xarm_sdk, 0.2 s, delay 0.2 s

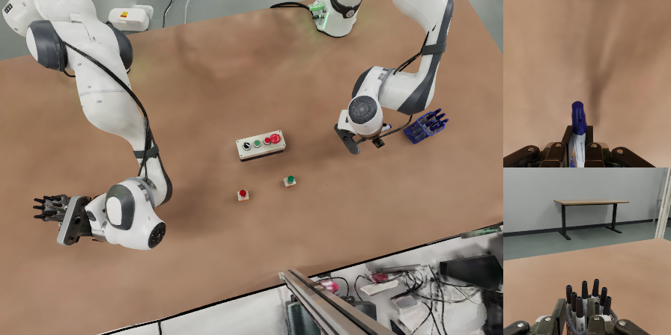R 620 -627 189, -41 -87 -27, -91 41 4, 25. L 572 437 65, -6 50 -86, -97 -21 -6, 15. Camera 827 -93 951, -26 7 -96, 24 97 0
right.set_servo_cartesian([620.5, -626.6, 188.7, 170.5, -74.3, -105.3])
right.set_gripper_position(243)
left.set_servo_cartesian([571.7, 437.4, 65.3, -175.9, 30.1, -75.5])
left.set_gripper_position(145)

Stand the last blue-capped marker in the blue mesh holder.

right.set_servo_cartesian([620.3, -626.6, 188.9, 170.7, -74.3, -105.4])
right.set_gripper_position(244)
left.set_servo_cartesian([567.7, 451.5, 80.5, -165.3, 27.1, -56.6])
left.set_gripper_position(2)
